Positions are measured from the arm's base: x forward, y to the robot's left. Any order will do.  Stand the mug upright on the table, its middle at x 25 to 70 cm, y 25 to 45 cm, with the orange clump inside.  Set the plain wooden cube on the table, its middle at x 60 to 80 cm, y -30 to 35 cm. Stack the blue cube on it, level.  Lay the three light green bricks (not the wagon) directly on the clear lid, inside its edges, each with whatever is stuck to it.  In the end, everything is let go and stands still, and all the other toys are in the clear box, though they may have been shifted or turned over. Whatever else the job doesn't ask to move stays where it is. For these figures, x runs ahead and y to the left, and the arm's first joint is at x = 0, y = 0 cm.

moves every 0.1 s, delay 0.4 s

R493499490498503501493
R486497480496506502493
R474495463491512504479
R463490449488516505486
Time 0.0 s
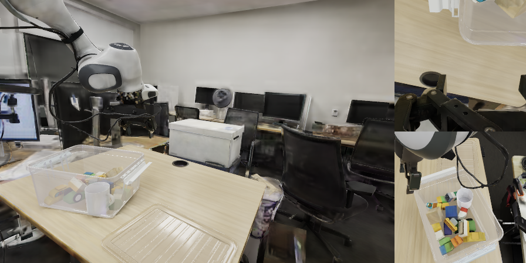C513 R448559437504590543401500511087e382441335

R453485437485520506469
R448483430484522507482
R447488428483524507470
R449495429482525506484
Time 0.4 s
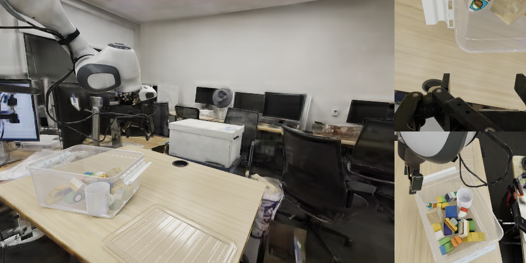C513 R445560433505593538402498518072e380440332

R458507436483523505487
R466517444484522504500
R478519458487517503500
R486517469490513502500
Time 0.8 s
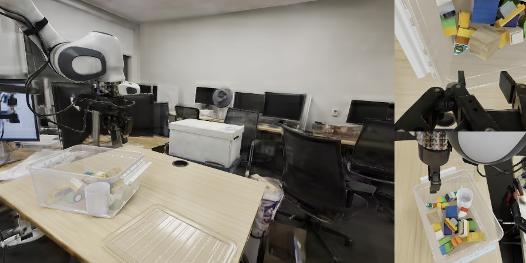C513 R432558416503598520408495539040e372437321

R494509481494508500500
R498503488496504499500
R501500492497502498500
R501499493498501498500
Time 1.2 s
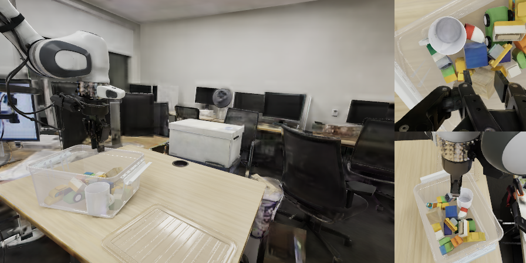C513 R421563402500600505419497558034e366436315

R502499493
R502499493
R501499494
R500498495
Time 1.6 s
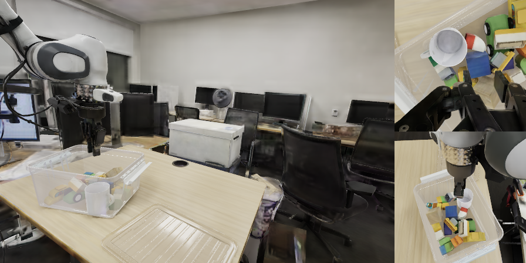C513 R420564400499600502421498561034e366436315

R499498497
R499497498
R499497498
R499497499
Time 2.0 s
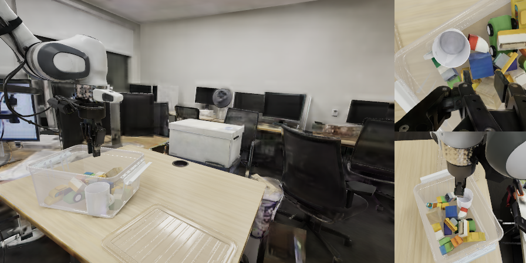C513 R420565399500600500422500562034e366436315

hold
hold
hold
hold
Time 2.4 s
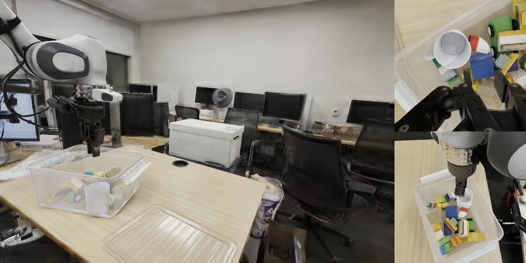C513 R420564398501600500422500562034e365436315

hold
hold
hold
hold
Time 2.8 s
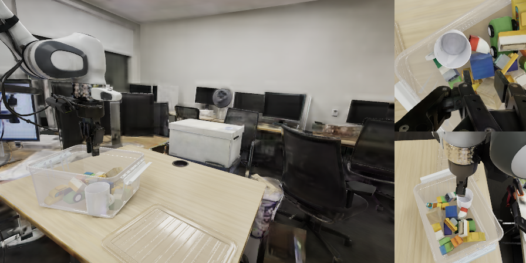C513 R420564398501600500422500562034e365436314

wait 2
R500509499
R500517497
R499528495
R500536496
R502547499
R503554502
R504555504
R504554504
R504546504
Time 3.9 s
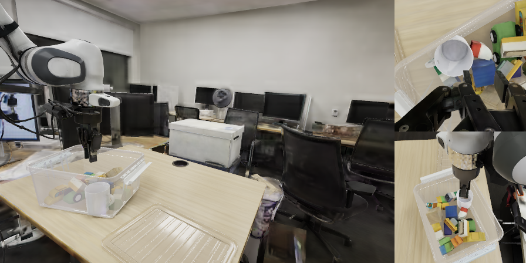C513 R419570396501600500422501562034e366436316

R504539503
R503532502
R502528501
R503520502
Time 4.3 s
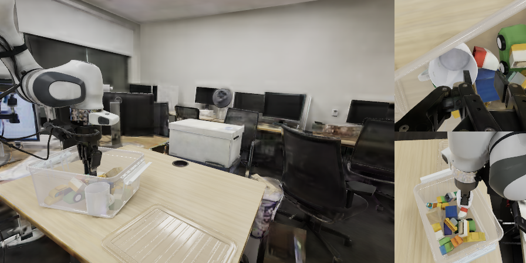C513 R419583395501600500421501562034e373437325

R503514502
R504509502
R504506502
R505505502501501500466
